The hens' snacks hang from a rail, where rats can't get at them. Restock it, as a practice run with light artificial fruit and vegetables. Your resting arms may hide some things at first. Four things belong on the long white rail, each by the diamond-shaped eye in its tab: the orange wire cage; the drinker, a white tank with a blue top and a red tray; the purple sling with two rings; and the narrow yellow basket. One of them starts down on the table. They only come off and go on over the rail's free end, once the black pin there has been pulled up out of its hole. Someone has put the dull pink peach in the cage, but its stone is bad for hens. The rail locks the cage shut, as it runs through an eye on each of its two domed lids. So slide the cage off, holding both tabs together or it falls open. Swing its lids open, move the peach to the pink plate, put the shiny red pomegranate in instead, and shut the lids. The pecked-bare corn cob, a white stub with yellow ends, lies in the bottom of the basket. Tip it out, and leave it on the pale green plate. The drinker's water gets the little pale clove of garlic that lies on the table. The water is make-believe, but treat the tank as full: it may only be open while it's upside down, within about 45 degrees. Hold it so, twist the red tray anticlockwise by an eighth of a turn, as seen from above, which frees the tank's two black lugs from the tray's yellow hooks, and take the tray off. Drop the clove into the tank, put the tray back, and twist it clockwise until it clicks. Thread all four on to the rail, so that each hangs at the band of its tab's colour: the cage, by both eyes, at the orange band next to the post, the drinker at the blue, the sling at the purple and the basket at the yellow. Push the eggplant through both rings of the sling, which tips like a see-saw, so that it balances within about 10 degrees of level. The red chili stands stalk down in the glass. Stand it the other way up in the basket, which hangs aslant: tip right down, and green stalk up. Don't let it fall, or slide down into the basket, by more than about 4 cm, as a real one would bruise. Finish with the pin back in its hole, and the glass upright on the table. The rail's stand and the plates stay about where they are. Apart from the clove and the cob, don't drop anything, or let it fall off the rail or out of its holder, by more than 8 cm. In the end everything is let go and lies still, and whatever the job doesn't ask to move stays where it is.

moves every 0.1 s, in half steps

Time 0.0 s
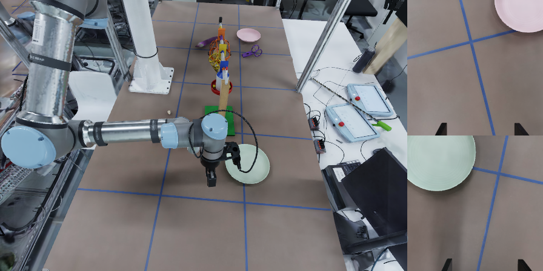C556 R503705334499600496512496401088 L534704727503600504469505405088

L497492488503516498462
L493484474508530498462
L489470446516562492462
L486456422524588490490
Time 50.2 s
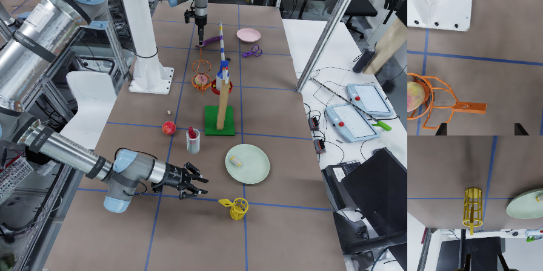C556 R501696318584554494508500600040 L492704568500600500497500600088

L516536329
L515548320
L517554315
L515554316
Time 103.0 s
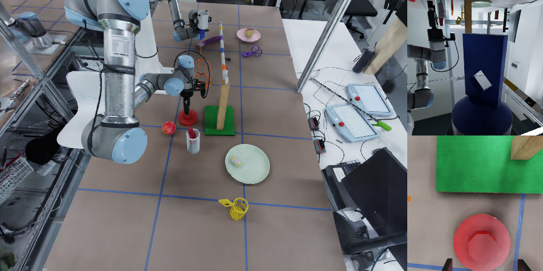C556 R475733448500600500501500400087 L496671573524466409597500525065

R501596502
R500586500
R498568501
R498554501
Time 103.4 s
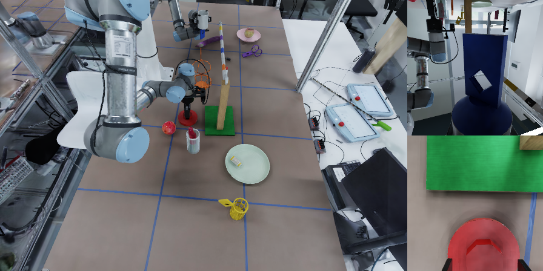C556 R475745448500600500501500400087 L496671573524466409597500525065

R498538501500500500460
R498526501500500500460
R498516501500500500460
R498508501
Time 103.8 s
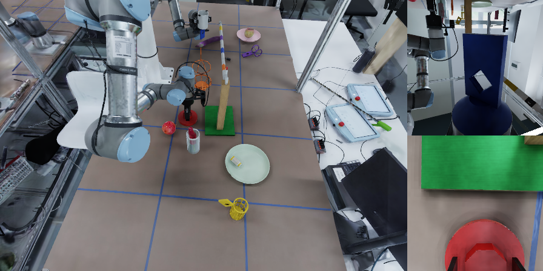C556 R475748449500600500501500400067 L496671573524466409597500525065

R498506501500500500460
R498504501500500500460
R497504499500500500460
R497502499500500500460
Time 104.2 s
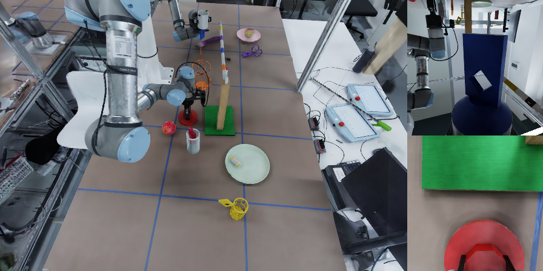C556 R475748449500600501501501400053 L496671573524466409597500525065

R497502499500500500460
R498502497
R498502497
R498502497
R498502497
R498502497
R498502497
R498476497
R496450498
R501400509
R507356524
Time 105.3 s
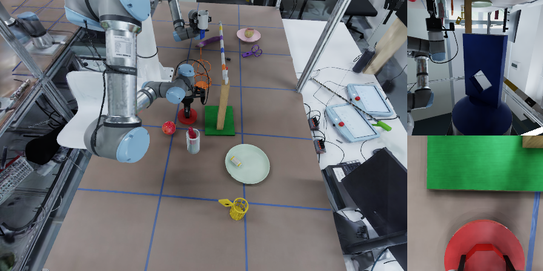C556 R475743449500600501501501400053 L496671573524466409597500525065

R512320539
R517298551
R520286568
R522284580
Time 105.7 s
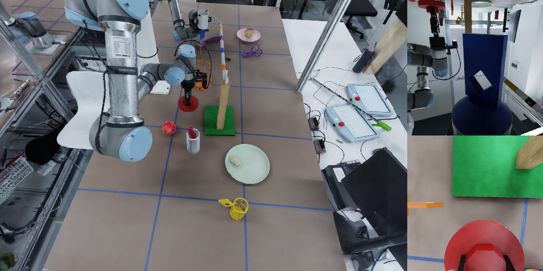C556 R477720456500600500501500400053 L496671573524466409597500525065

R526292601
R527302619
R532320642
R533334660
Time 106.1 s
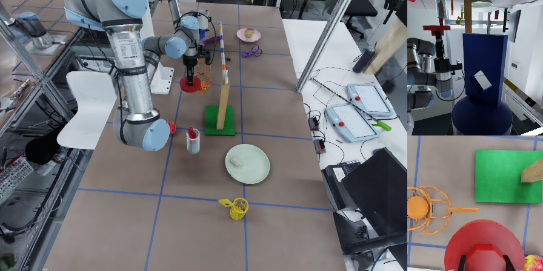C556 R480697470500600500501500400053 L496671573524466409597500525065

R535348675
R536356684
R538362687498494501490
R539364692500490500490
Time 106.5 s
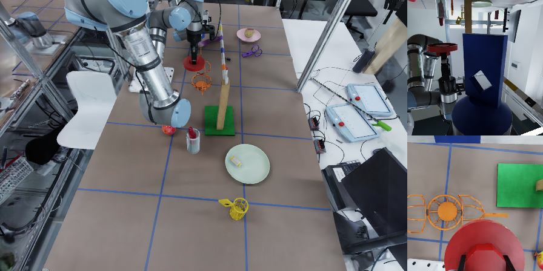C556 R485680492500600500502500400053 L496671573524466409597500525065

R539366692500472500490
R540366693500456500490
R538368694502442499490
R539368696503432501490
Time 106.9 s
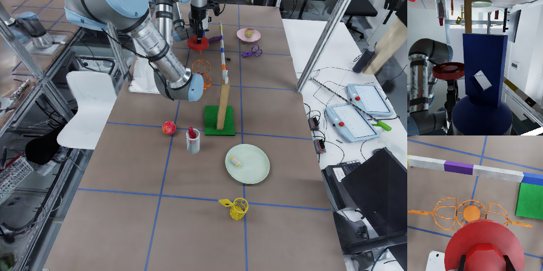C556 R490664516500600501518501402053 L496671573524466409597500525065

R536380703503426501490
R533392706503422501490
R527420715504422500490
R520448724504420500490
